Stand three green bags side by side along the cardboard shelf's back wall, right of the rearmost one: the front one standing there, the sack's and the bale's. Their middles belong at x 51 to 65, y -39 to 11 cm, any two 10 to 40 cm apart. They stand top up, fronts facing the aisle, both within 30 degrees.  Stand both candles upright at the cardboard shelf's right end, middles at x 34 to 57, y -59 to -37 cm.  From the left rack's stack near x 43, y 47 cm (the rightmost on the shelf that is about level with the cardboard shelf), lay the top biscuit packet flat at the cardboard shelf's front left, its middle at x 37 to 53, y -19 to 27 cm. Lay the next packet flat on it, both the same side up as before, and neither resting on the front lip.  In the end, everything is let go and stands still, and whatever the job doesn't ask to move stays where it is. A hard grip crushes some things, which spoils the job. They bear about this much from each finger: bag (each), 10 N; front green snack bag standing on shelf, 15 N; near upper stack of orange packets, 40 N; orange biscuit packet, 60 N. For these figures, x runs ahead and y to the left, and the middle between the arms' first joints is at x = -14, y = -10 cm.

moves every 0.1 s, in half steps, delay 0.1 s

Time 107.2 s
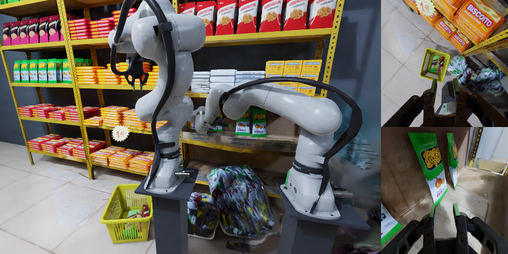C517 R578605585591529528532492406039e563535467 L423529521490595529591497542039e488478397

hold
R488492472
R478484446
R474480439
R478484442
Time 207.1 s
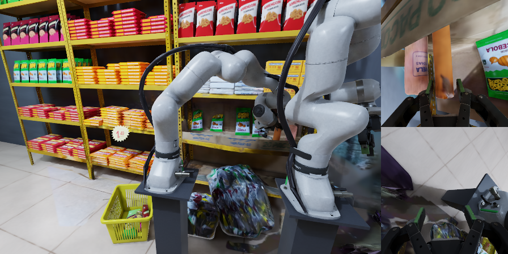C517 R697594427491587451419465453083e624460413 L653596541565548559434497575062e540496461

L474484479
L463476471
L462474468
L455484462
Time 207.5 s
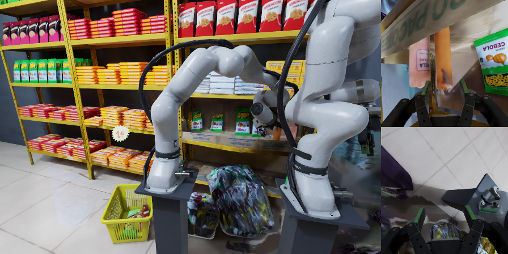C517 R697594427491587451419465453083e624460413 L648593537566548559434498575065e537491459

L447492457
L450494458e457456490
L471494478e473474500
L478496487
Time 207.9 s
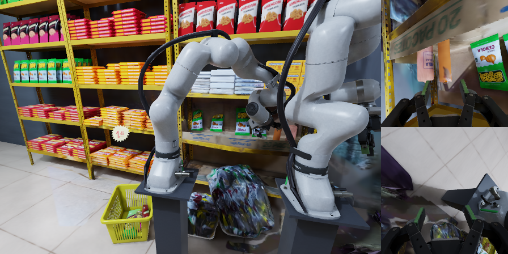C517 R697594427491587451419465453083e624460413 L639591528566547559435497576065e529482455

L477502485
L474500475
L478496482
L483496488
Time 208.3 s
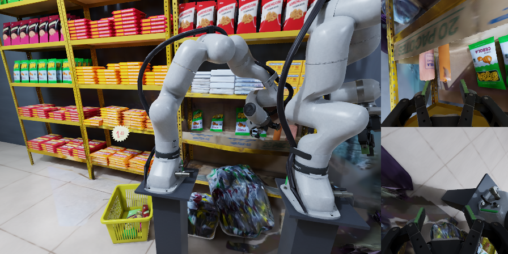C517 R697594427491587451419465453083e624460413 L635591525566548558435498576065e526479454

L487500491
L488498490
L488498493
L488498493
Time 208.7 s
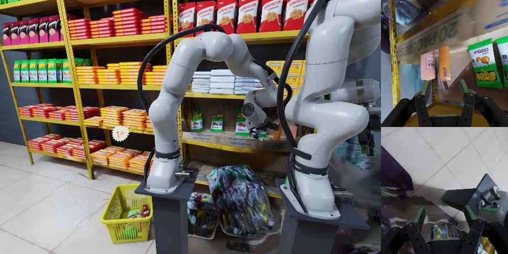C517 R697594427491587451419465453083e624460413 L632591522566548558435497576065e524478453

L487498491
L493498495
L497496499
hold
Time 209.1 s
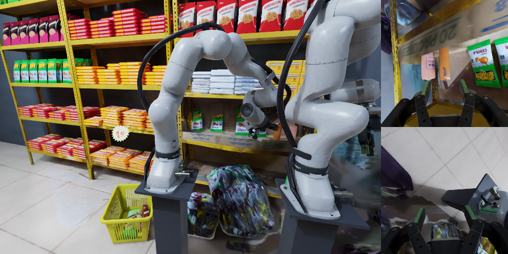C517 R697594427491587451419465453083e624460413 L631591521566547559434497576065e523476453

hold
hold
hold
L498500501e500500500
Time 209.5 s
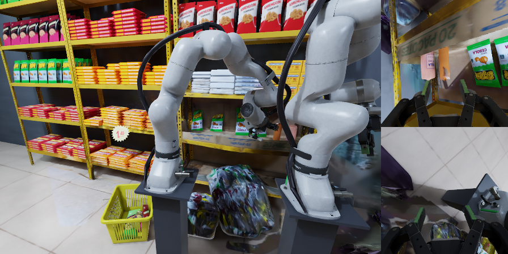C517 R697594427491587451419465453083e624460413 L630591521566547559434497575065e523476453

L494500505500496500500e498498501
L487498511498492501500e496498502
L484496517500490500500e494496501
L479494521500488500500e492494502
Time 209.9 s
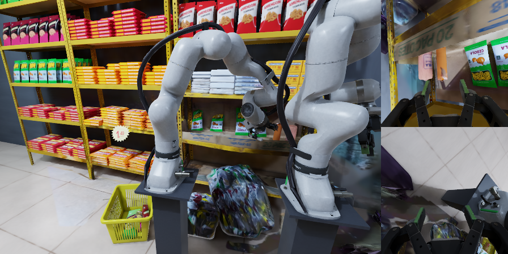C517 R697594427491587451419465453083e624460413 L629591523563548561432498573065e522476453

L472496525498484501500e490494503
L467494528498482501500e488492504
L462494532498480501500e486490503
L454496534498476501500e486490503
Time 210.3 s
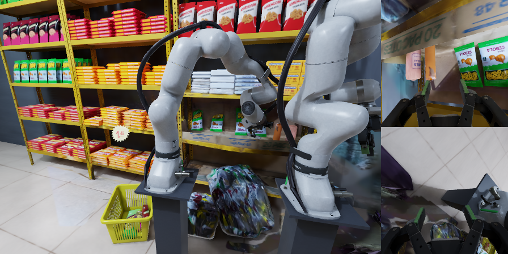C517 R697594427491587451419465453083e624460413 L623590529555549567423499564065e520475454

L449498537496474502500e484490504
L443496537495472503500e482488504
L436496538493470504500e480488505
L432500538494470505500e479488506
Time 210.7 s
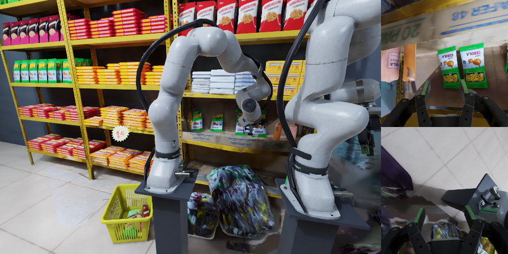C517 R697594427491587451419465453083e624460413 L612589537541552575412500548065e517473455

L427504534492468506500e479488506
L420508533489466505500e479488506
L416508528486466507500e476488505
L411510524484466508500e474488506
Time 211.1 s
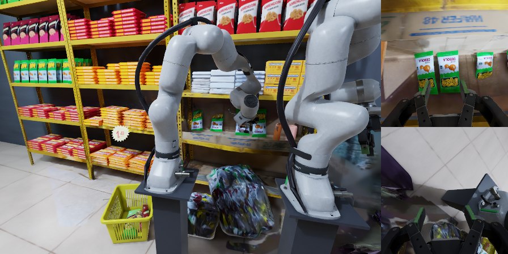C517 R697594427491587451419465453083e624460413 L596590544520559578403500525065e513471456

L410514516481466507500e473488504
L409516510481466507500e474488506
L408520503479466506500e474488506
L408522494476466505500e474490506
